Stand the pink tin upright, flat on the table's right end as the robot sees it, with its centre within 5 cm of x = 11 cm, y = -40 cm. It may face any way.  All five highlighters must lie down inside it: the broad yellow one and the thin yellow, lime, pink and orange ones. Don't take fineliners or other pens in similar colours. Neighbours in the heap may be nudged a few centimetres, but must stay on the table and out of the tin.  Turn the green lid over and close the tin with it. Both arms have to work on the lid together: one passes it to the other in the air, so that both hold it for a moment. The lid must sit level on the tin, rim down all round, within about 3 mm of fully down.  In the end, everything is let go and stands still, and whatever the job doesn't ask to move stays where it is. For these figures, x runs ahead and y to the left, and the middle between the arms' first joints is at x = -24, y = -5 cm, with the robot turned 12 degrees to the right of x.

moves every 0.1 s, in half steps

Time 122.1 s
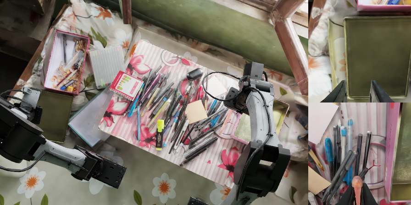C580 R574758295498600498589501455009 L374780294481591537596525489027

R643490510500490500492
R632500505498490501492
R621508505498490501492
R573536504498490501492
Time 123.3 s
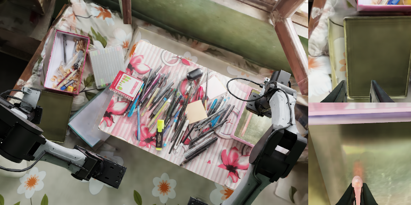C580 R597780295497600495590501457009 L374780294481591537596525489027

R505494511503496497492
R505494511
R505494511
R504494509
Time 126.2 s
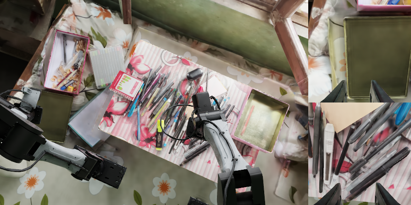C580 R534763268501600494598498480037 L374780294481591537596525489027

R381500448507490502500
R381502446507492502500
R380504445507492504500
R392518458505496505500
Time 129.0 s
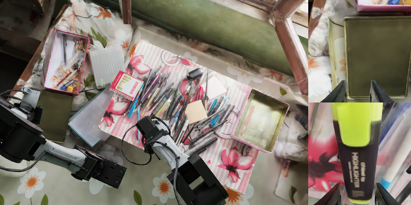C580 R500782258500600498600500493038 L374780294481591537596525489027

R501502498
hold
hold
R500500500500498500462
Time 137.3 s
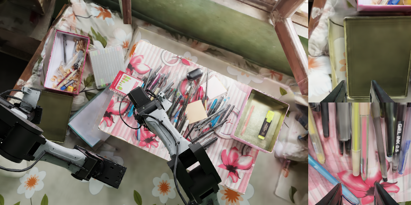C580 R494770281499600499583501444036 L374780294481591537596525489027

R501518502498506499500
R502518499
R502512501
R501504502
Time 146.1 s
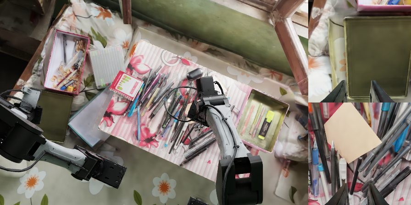C580 R536760285499600499593501463023 L373780294481591537596525489027

R366510527498524501500 L469538494488496501500
R367514520496524499500 L446568489480494501500
R367514520496524499500 L435596482471492501500
R367512522496524499500 L439602479473492501500
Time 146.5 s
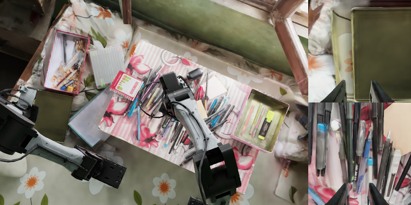C580 R515762289498600500592501460023 L367788295479593532596525489027

R369514522496524499500 L447596479476494502500
R384528516493522498500 L459586486482496503500
R397544510493520496500 L465580493486496504500
R430554502491518496500 L472576497491498504500
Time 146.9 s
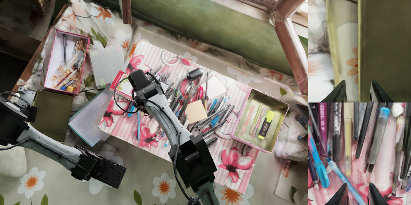C580 R490767294497600501590503456023 L359802294478595522596524490027

R454556500491514496500 L479572499494498502500
R485534498493512496500 L489550497
R496516501495510497500 L495530495
R502502499498508499500 L498516494
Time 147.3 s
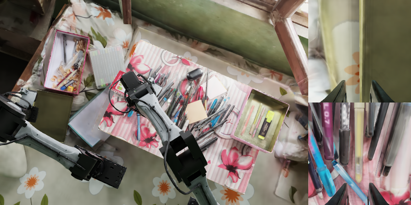C580 R486773294499600499588500453023 L357808295478595521596524490027

R502500499498506499500 L498514494
R502502499498506499500 L498514494
R502502499498506499500 L500514494
L500514494
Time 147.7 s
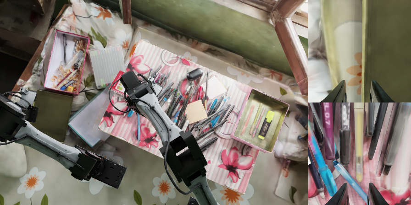C580 R486772294499600499587500451023 L357809295477595521596525490027

R504504499 L502512493
R503506497 L503506495
R504504499 L499502498
hold
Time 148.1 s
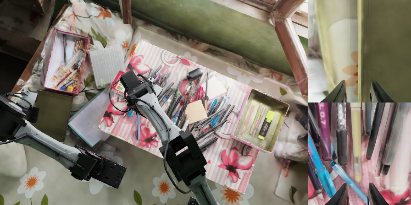C580 R486773294500600497587499450023 L357810294478595520596525490027

hold
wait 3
R500516500 L498508501
R500532500 L498516501
R500548500 L497522503
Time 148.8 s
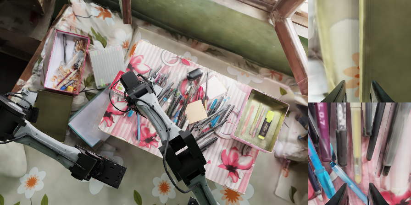C580 R486774294500600497587499450023 L357811295478595520596525490027

R501560498 L499526502
R503556497 L497520503
R502546499 L497516505
R499526502 L497508503
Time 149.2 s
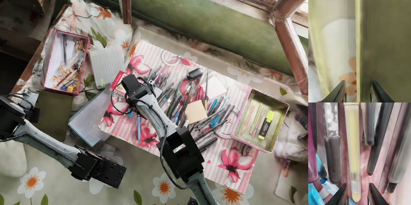C580 R487781293500600496587498450023 L357815295478596519596524490027

R499516502 L497504503
R500510500
R502510499
R503510497
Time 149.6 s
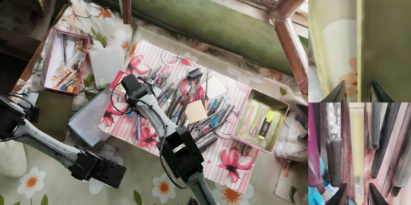C580 R486782294499600498587499450023 L356815295478596520596524490027

R503510497
R501508498
R500504500
hold
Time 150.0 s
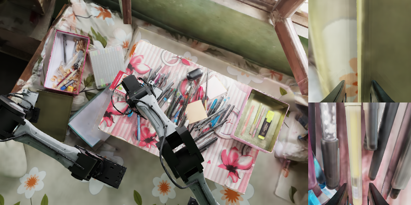C580 R487783294500600497587499450023 L356815295478596519596524490027

hold
hold
R501502498500500500477 L501502502501500502472
R501502498500500500477 L501502502501502502472
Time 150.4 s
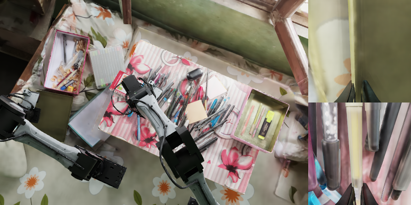C580 R486783294499600498587499450009 L357815295479596519597523489006

R501500498500500500492 L493498504502500506490
R501500498498500501492 L498496501
R501500498498500499492 L498496501
L500496500
R499478498 L505474495
R500456500 L510452491
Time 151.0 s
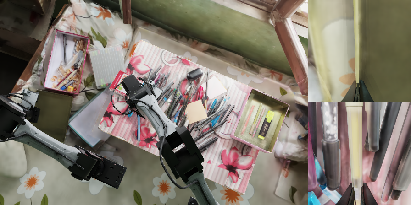C580 R486783294499600498587499450009 L356815295478596520596524489002

R518432497 L517424487
R536410495 L517398487500502500498
R574390489 L521376503497506495498
R612380485 L527370516492508492498
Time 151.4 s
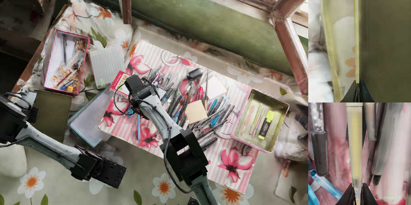C580 R490778291500600495587497451009 L358806293477595519596525489002

R634386490 L540364533486514485498
R633396494507496502492 L552360542480518478498
R629414489509492504492 L561356552477522475498
R627424487509488502492 L569354544474520474498
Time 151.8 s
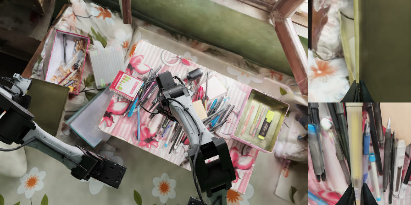C580 R516765287500600493585496447009 L360784304483597516596520479002

R629438489509486504492 L589360531472520472498
R631448497511486503492 L605366520470522473498
R635458496511484503492 L628376514471524475498
R633464496513482501492 L640380513474524478498
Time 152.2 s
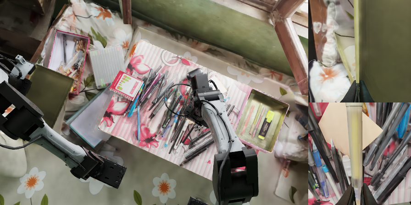C580 R536761283499600492585496447009 L368770313491599509594511467002

R634466498513480501492 L653392508479526483498
R634468498515480500492 L654402505484524488498
R638468499515480500492 L655412501490524492498
R640468497514480498492 L658426496490524494498
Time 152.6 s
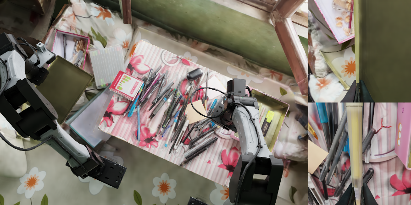C580 R562761279497600492586499449009 L392757320497600504586505450002

R640468497514480498492 L659436492490524494498
R640468497512478497492 L655438493491522496498
R632478499512478497492 L651438494493522496498
R627488504511478495492 L649438492493522498498
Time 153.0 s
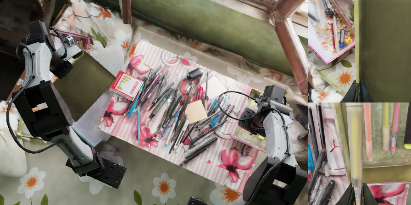C580 R585760276496600495588501452009 L416751325498600503577503436002

R580528506507480496492 L646438491493522498498
R540560510505484497492 L644438491493520498498
R510574516505486497492 L641432494496520499498
R499576521505490497492 L638428499498520499498
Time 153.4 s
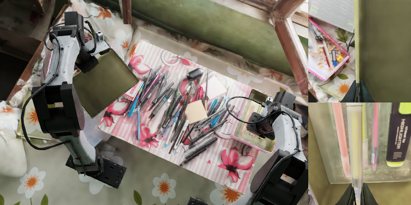C580 R592768273496600494589501455009 L436747328499600502567502426002

R502564524509492496492 L638428497496520499498
R505554528511494493492 L635434494494520500498
R507528527511494493492 L632446490490520501498
R507508527509494496492 L628458485486520502498
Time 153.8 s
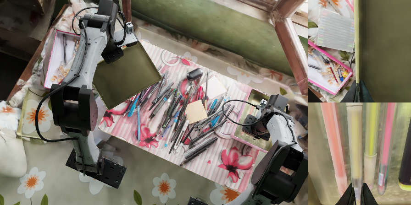C580 R591779273496600494590501457009 L460737335500600507554506416002

R506496523507494496492 L602466480484516502498
R505492519507496496492 L576468474486512504498
R503492518505496497492 L535476466486504504498
R503492518505496497492 L509482463486500504498
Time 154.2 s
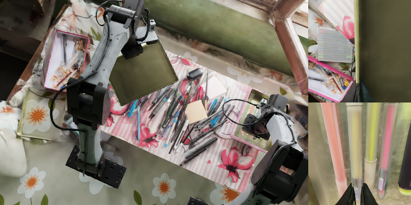C580 R591780274497600496590501457009 L476734337500600506545505411002

R502492514503496497492 L495486464488498503498
R503494512 L496486468490498503498
R505494511 L497486472490498503498
R506494509 L497486472492498502498
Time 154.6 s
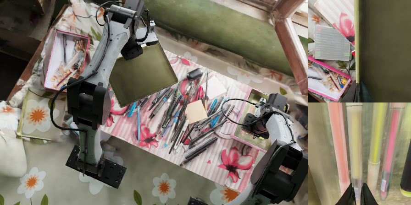C580 R591779275497600496591501459009 L476734335499600503546503411002

R506494507 L496486476494498502498
R502498501 L497488482
L497488488
L498488492
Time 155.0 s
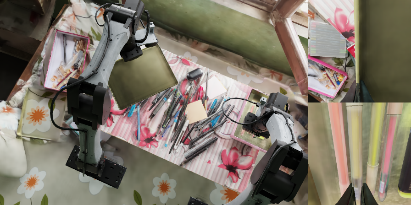C580 R592779276498600497591501459009 L475734333498600500547501412002

L499490496
L501490498
L499492498
hold
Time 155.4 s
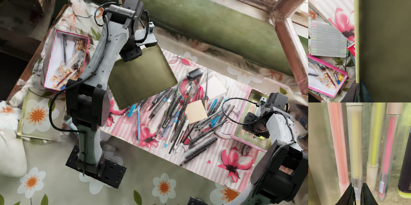C580 R592779276498600497591501459009 L475732333499600501547501412002

hold
L502504501
L503502503
L501502504
L501502504
hold
L503502503
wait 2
R500498500500500500514
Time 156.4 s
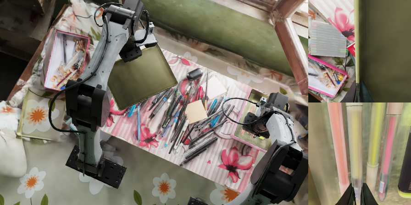C580 R592779276498600497591501459010 L475732333499600501547501412002

R500496500500500500514
R500476494513490495511
R503456489524480490500
R497430488543462483500
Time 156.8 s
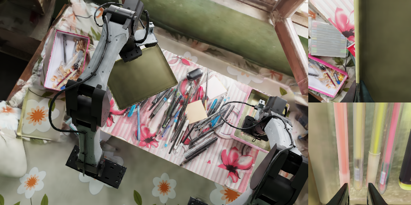C580 R590778273499600499593501462022 L475732333499600501547502412002

R497410505559448474500
R490412525570438469500
R482420540574432466500
R467428556574426466500
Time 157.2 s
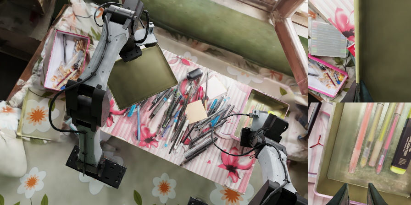C580 R585765269509595530599494491022 L475732333499600501547502412002

R457428563574424466500
R445422574576422466500
R430416580575418464500
R414410582575416464507
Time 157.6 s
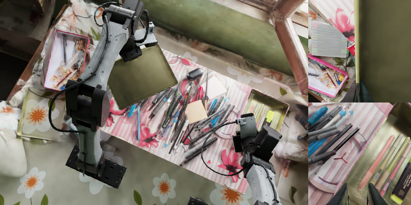C580 R576759273505581559595477523023 L475732333499600501547502412002

R405406581576416466507
R394402577578416467507
R386400571576416468500
R374398564577416470505
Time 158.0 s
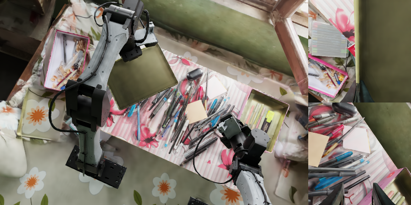C580 R561750281488560579575454547032 L475732333499600501547502412002

R368396557577414472500
R359406547574414474506
R355416538573414477500
R347422530571414479500
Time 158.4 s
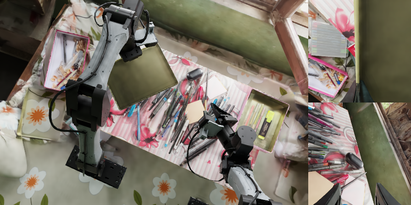C580 R540742287459539582547431556038 L475732333499600501547502412002

R346418528574414481500
R343420523578414482500
R341428515578416484500
R338448505577416486500
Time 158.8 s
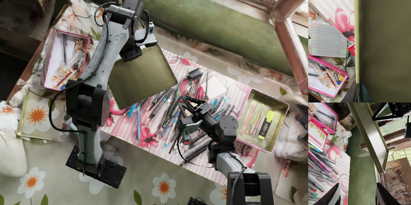C580 R516736292429520567518413545038 L475732333499600501547502412002

R338462499577418488500
R353474497574428491500
R368482493568436492500
R399486493559450495500
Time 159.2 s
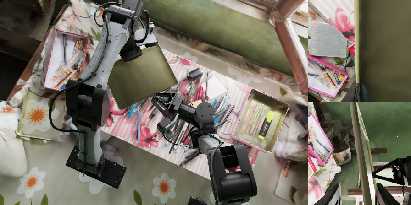C580 R496736294411508545502403523038 L475732333499600501547502412002

R424488495551462497500
R459492492535476499500
R481494491520486499500
R494496491513492501500
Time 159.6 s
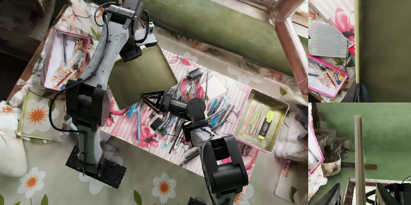C580 R487735294406503533498400504038 L475732333499600501547502412002

R496496493508494500500
R497496495506494500500
R497498495504494501500
R497498497504496501500
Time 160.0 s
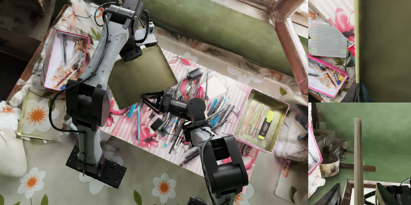C580 R487735294405503531498400502038 L475732333499600501547502412002

hold
hold
hold
hold
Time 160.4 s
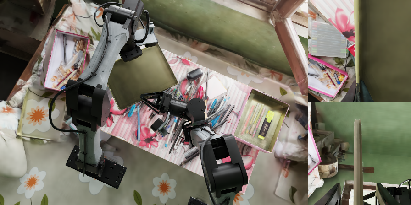C580 R486734293405502530498400501038 L475732333499600501547502412002

hold
hold
R500500500498500501462
R500500500498500501462
R500500500500500500485
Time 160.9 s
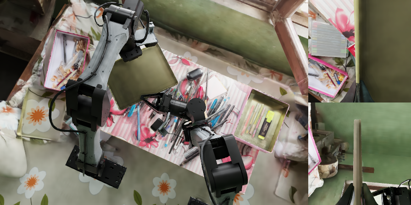C580 R486734293405502530498400501009 L475732333499600501547502412002

R500500500498500501492
R500500500498500501492
R500500500500500500492
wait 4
L500498500498500501524
L500498500500500500524
L498472499500500500517
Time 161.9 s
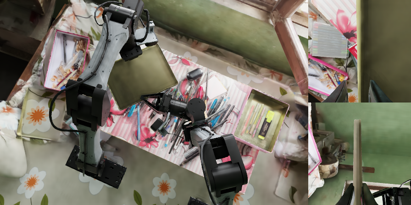C580 R486735293405502530498400501009 L476731333499600502547502412024

L497450495
R528492495485504506492 L466430482501492498500
R553486490468508512492 L437430463502486493500
R593474484444514523492 L397448438501476489500
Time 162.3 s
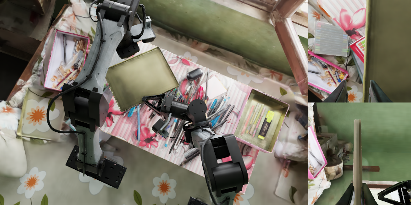C580 R489737292405503531501401514009 L472724332502600502551501414024

R625450486432520532492 L372448430509470485500
R638420489428524542492 L368452431516468483500
R634404490428524548492 L377460441522470482500
R629406489425522553492 L384468450522474482500
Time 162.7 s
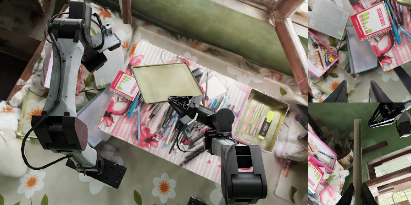C580 R511729291411500546524416548009 L448717319508599507568499427024

R627410489423520555492 L385474454522476482500
R632414490423520560492 L405478463521482484500
R636414489421522562492 L427482467517488487500
R639420484422522566492 L466486482514498492500
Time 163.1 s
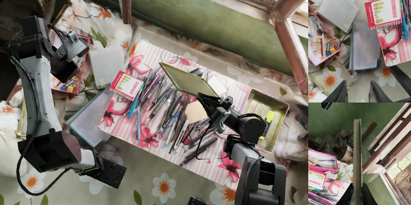C580 R534716292419496559553450569009 L431714313514598515579498439024

R640424482423522570492 L492490492511504495500
R644442481424522572492 L505492497508506498500
R648452480424522574492 L503494497508504498500
R652472479429522574492 L503494497506504500500
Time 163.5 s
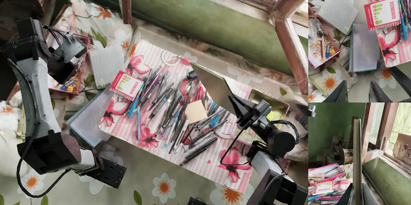C580 R555709290430494571571493570009 L431714313516597516578497438024

R654488480431522576492 L501494498506502500500
R650522481431522578492 L499492498
R649556484430524580492 L499494498
R642590483429524585492
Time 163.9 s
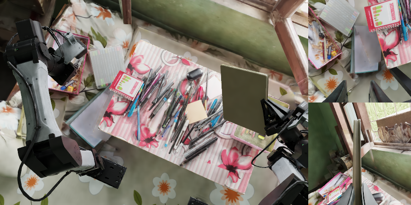C580 R585711288444497583573545551009 L432713312516597519578499437024

R638604483432526586492
R631616480438526587492
R624624476440528586492
R615634472446528585492
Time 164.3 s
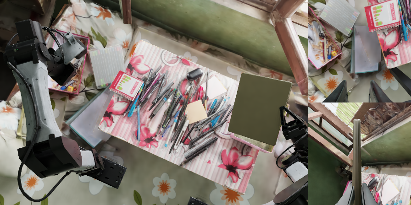C580 R607729286458503591551583521009 L432713312516597519578500437024

R605636468449530582492
R586634471458526569492
R568628474464522559492
R543604483475516540492
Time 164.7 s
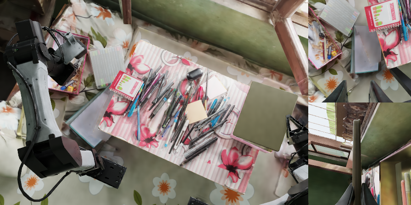C580 R621750282467510594521598497009 L432713312516597519578500437024

R526582487484510525492
R512546491493506512492
R511520493497504505492
R511504493
